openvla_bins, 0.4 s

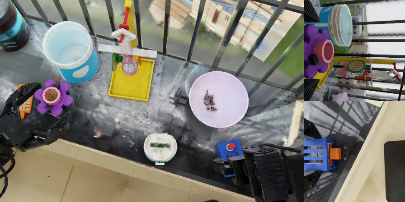R 205 151 867, -6 4 100, -98 20 -7, 56. L -224 -17 829, 66 -66 34, 74 64 -20, 103. Camera 891, 0 -29 -96

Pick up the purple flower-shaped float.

128 128 128 128 128 128 36 131 125 130 128 128 128 254
